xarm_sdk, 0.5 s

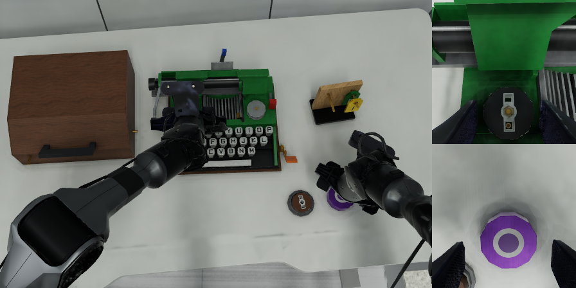R 260 -288 52, 14 -10 -99, -56 -83 0, 69. L 440 9 72, 64 -2 -77, -3 -100 0, 49. Camera 23 -17 946, 37 -2 -93, -7 -100 0
right.set_servo_cartesian([260.0, -288.3, 51.8, 179.9, -9.9, -33.9])
right.set_gripper_position(587)
left.set_servo_cartesian([440.2, 9.2, 72.4, -179.9, -39.9, -1.8])
left.set_gripper_position(414)

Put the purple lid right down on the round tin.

right.set_servo_cartesian([258.9, -288.4, 35.5, 179.9, -9.9, -33.3])
right.set_gripper_position(593)
left.set_servo_cartesian([441.0, 8.2, 73.8, -180.1, -40.0, -1.7])
left.set_gripper_position(423)
